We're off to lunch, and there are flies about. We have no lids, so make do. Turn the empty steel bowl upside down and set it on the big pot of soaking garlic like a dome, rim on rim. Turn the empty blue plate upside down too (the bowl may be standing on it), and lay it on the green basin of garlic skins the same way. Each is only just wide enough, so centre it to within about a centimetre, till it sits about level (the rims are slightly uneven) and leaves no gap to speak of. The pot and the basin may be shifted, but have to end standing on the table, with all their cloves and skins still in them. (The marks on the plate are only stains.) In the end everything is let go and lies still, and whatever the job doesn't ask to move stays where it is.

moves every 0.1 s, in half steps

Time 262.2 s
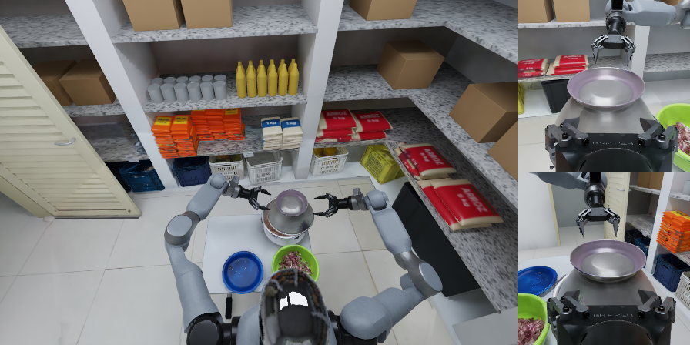C549 R564756417411543519520498598091e644731315 L512756423591541493492502400094e420700345

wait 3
R488504503 L512504503
R477508506 L522508504
R471512507 L528510501
R469516505 L526512502
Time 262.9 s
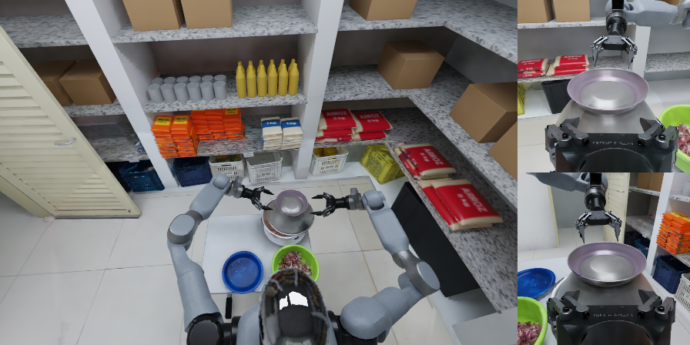C549 R561756418411542519520498598091e643732317 L517757424591542493492503400094e422700347

R476514504 L520510502500500498500
R476516502 L520512500
R474518504 L522512498e514488505
R470520503 L529512495e517484508
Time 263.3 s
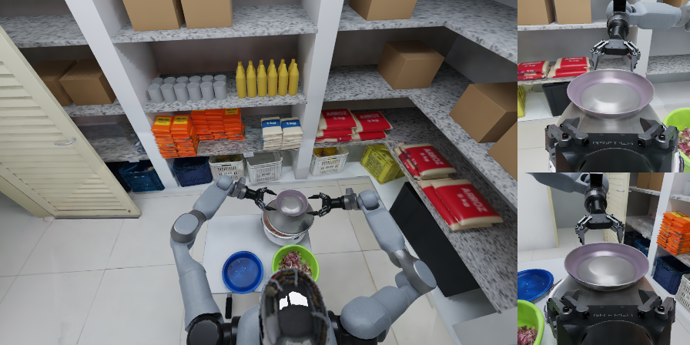C549 R556758419411542519520497598091e642733318 L521759425591540494492503400094e425700348

R474520502 L523516494
R476518502 L520514496
R476518502e497498506 L522512496
R482514500e500494504 L514508495
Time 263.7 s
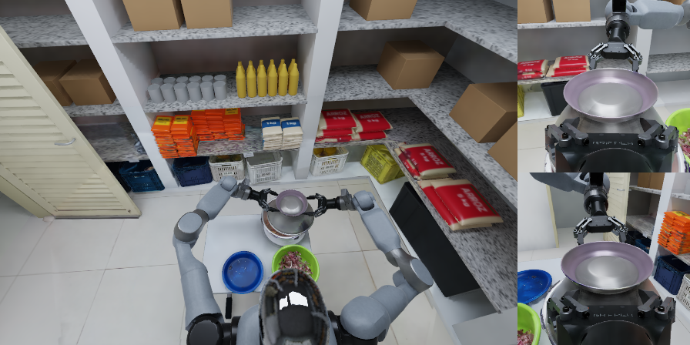C549 R552761420411542519520498598091e640734320 L525761424591541494492503400094e427700349

R492500497 L505498494
R498486500 L500488496
R494478499 L492478497e496474498
R488474497 L488472497e492470495
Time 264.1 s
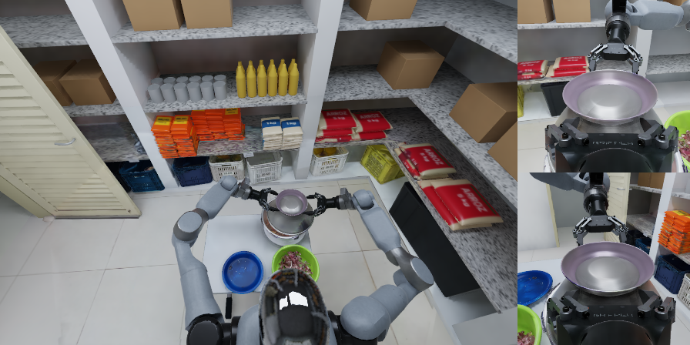C549 R551759420412543519520498598091e641733320 L525759424591541494492503400094e427698349

R490480497 L490482497
R490488497 L494492495
R488494497 L492496495
R486494497 L490494495
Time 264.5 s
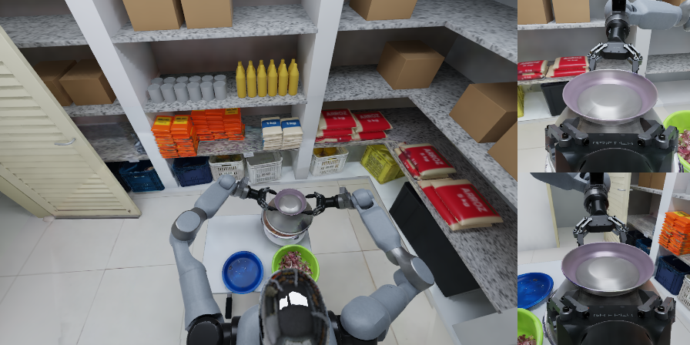C549 R549757419412543519520498598091e641732320 L523757423591541494492503400094e426696348

R486494497 L490494497
R486496497 L490496497
R486496499 L490496497
R486496497 L490494497e496486498
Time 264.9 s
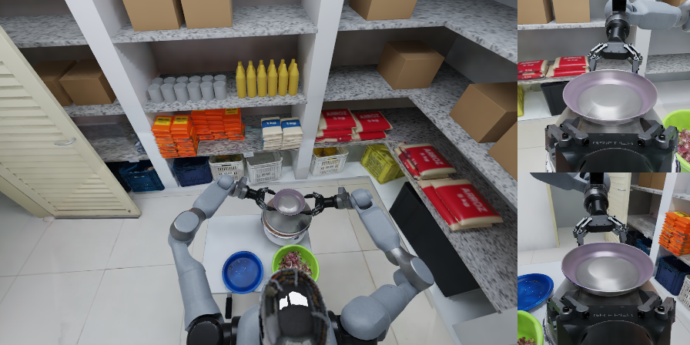C549 R548757419412543519520498598091e641732321 L521757423591541494492503400094e425695348

R488496497 L494496495e498486498
R488496497 L494498495
R488496497 L496498496
R484496497 L494496495
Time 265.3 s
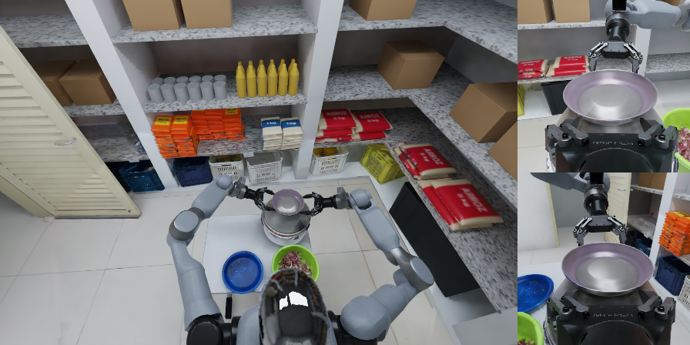C549 R547756419412543519520498598091e641732321 L520757423591541494492503400094e424694347

R484498497 L492496495
R486498497 L494496495
R490498497 L498496496
R492498499 L502496496
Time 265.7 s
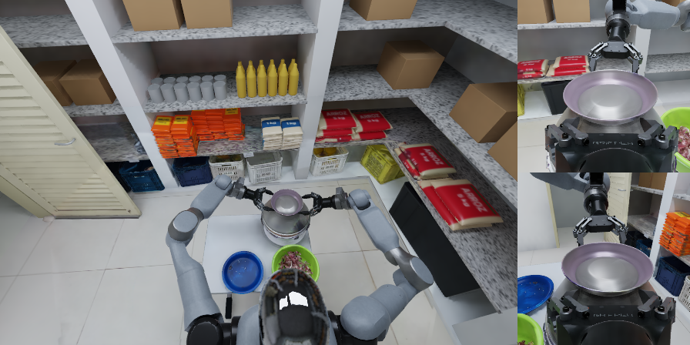C549 R545756419412543519520498598091e640733321 L519757423591541494492503400094e424694347

R492498499 L502496496
R494498499 L502496496
R496498500 L502496496
R496498500 L504496496
R496498500 L504498498
L504498498
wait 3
R500502498 L502504498
R500504498498500498500 L504508498496500498500
R500506500496500496500 L504510498
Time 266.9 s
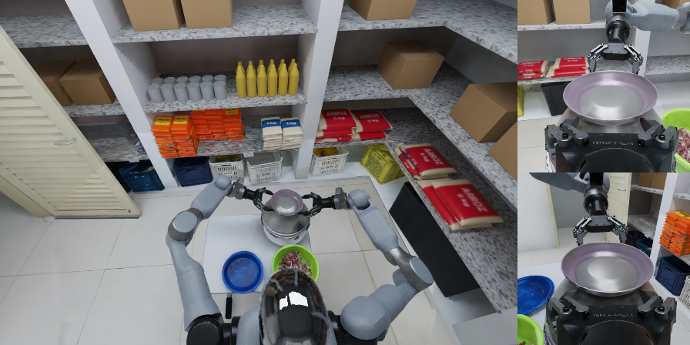C549 R545757419412543519520499598093e640733321 L519757423591540494492502400094e423694347

R502506500 L504512500496500498500
R502506498496498498500 L504508498
R504510498 L504508498
R502512500 L502508498
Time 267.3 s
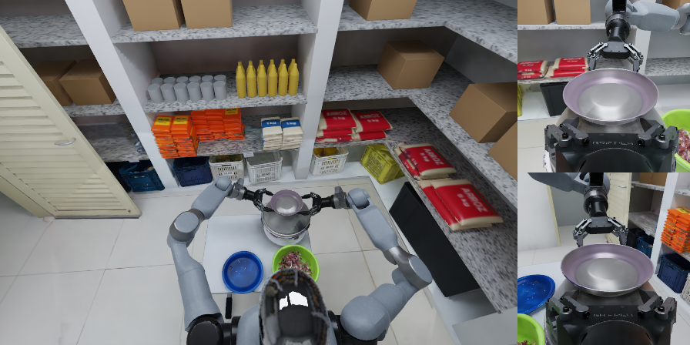C549 R545757419412544518520500598093e640732322 L519759423592539493492501400094e424696347

R504516498 L502510498
R504516498 L502512498
R504516498 L502512498e512498505
R502518498 L500514500e514496505
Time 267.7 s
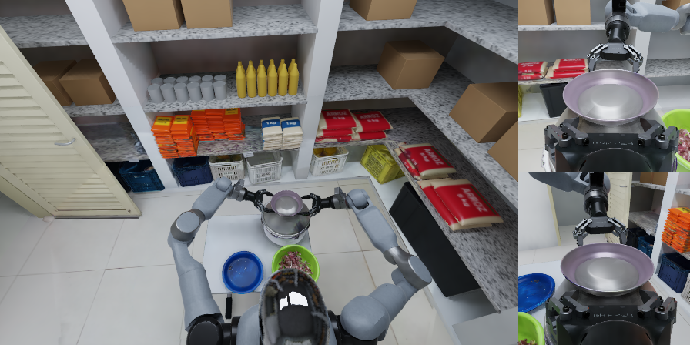C549 R544759418412544517519500598093e639733322 L520760422592538493492500400094e425696348

R502514498 L498512500
R506512501 L494508503
R508508503 L493504505
R508508503 L493504505
R508508503 L494504503
R508508503 L494504503
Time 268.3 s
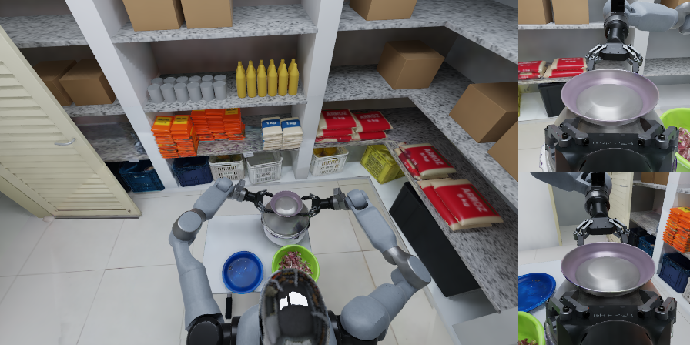C549 R544760418412544517519500598093e639733322 L520761422592539492492500400094e426696348

R508506503 L494502503
R506504501 L494502503
R504502500 L496502504
L496502504
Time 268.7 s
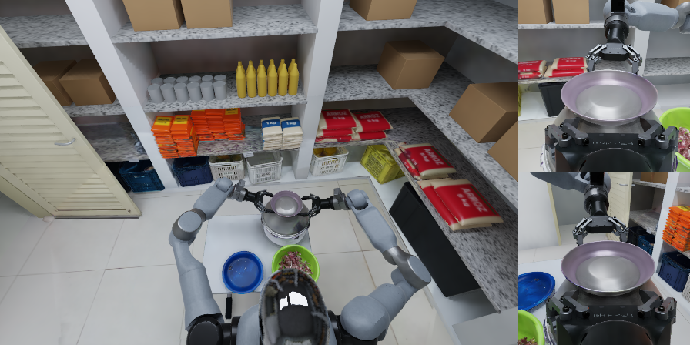C549 R545760419412545517519500598092e639733322 L520761422592539493492500400094e426696348

L496502502
hold
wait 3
R508496497 L488496501
R516490495 L476490502
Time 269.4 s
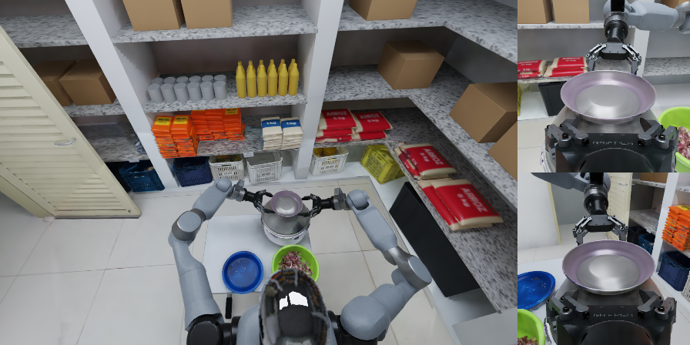C549 R546760418412545517519500598092e640733321 L518761422592539492492500400094e425696348

R533480493 L451478506
R545474492 L435470508
R561468491 L426478497512496501460
R569464490 L425488483524492502460
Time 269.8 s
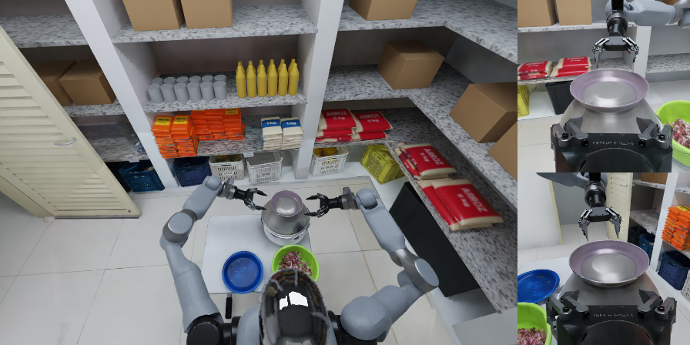C549 R555755416412545516519501598092e643730318 L504757423591540498494507400074e417692342

R567464490 L435512440528492503460
R559468491 L450532405528494503461
R545474494 L459546380526496504472
R537478495 L461546374524496504484
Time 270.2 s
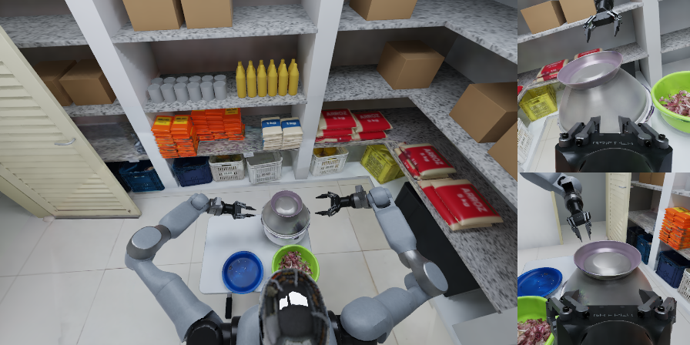C549 R566750414412545517519500598092e646726315 L490764409589543514501529404027e396686323

R522486496 L465544374522496504500
R516490497 L465546376522496506500e417532370
R506494499 L467544379522494506500e426548361
R502496500 L466544383522492504500
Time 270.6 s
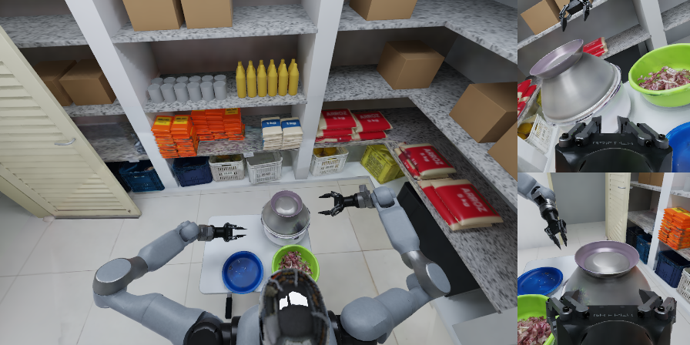C549 R569749414412545517519500598092e647725314 L480773389586545525503544410025e381690300

Re506486497 L469546381522494504500
Re506484497 L466548385522494506500
R504502504 L466546388521492508500
L467546393523492508500
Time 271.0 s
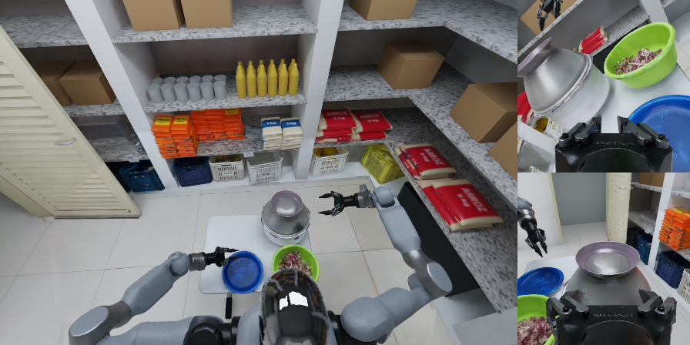C549 R569748414412545517519500598092e648723314 L470785364580546539504561421025e376704262

L467548395525490508500
L467550395525490508500
L471548401525490508500e557524353
Re506486497 L470548409525490510500e564510373
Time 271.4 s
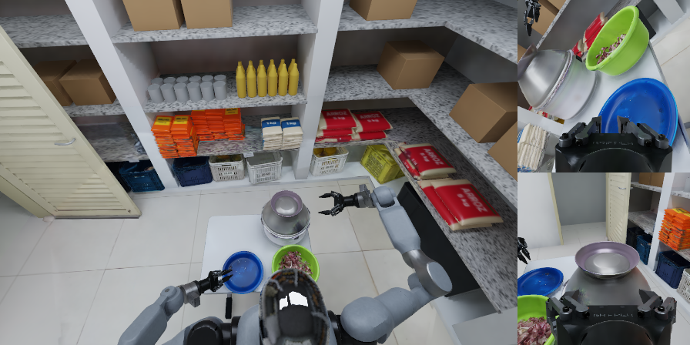C549 R569748414412545517519500598092e648723314 L462796344573543553503576435025e385714229

Re507484495 L471548415525490512500
L473550421525490512500
L474550431529488515500
L474554437533486517500e564508433
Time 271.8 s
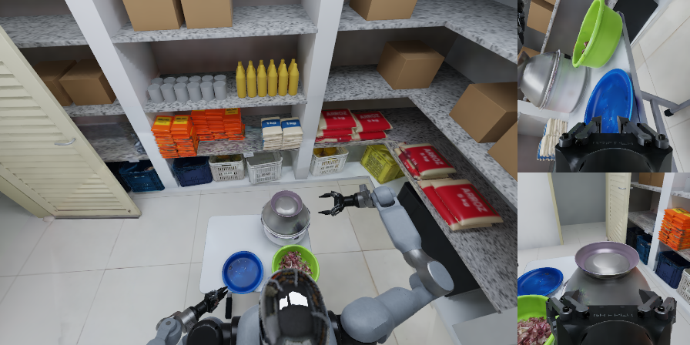C549 R569748414412545517519500598092e648721314 L457805330566539564498587450025e400717209

L482544456533486517500e539506463
L489542467526488518500
L495530486523490514500
L498520498519494512500
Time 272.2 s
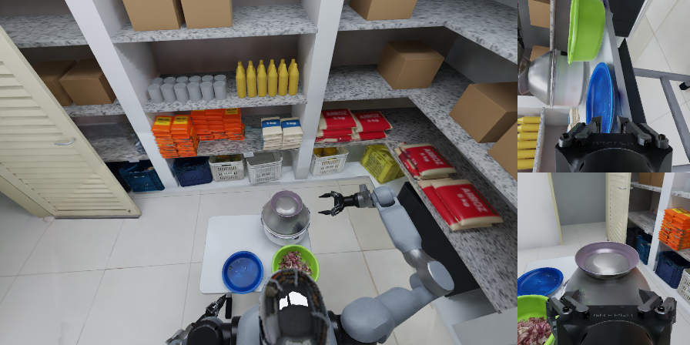C549 R569748414412545517519500598092e648721314 L455812324556530577489595471025e409721201

Re504486496 L498512504513496507500
Re506484497 L500508504508496505500
L498506502
hold
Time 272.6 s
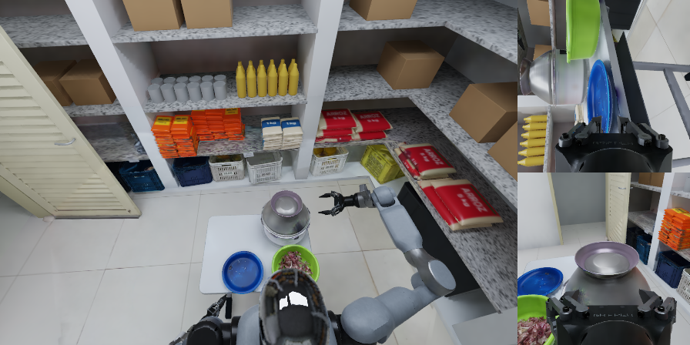C549 R569748414412545517519500598092e649719313 L455813324553528580486596475025e412724200

hold
hold
hold
hold
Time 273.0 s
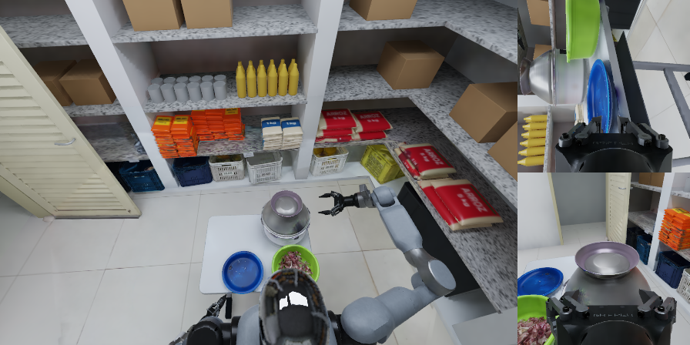C549 R569748414412545517519500598092e649719314 L455813324553528580486596475025e412724201

hold
hold
L507502507
L511502513
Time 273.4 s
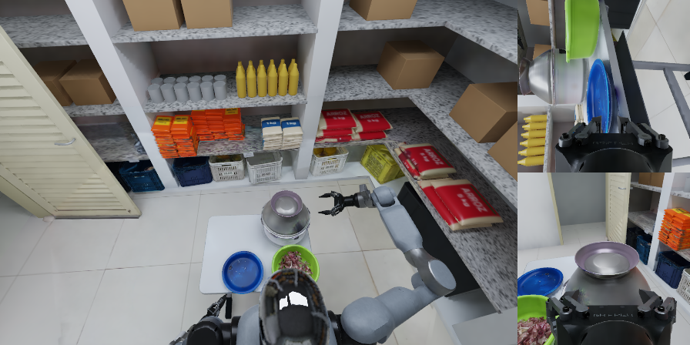C549 R569748414412545517519500598092e649719313 L455814325553528580486596475025e412725201

L515502513
L515500513
L513502511
L511500511
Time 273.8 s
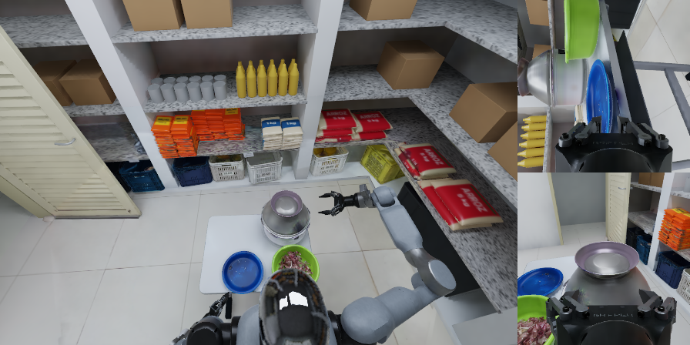C549 R569748414412545517519500598092e649719313 L457815327553528580486596475025e412727201

L509500507
L507498507
L507500509
L507500511
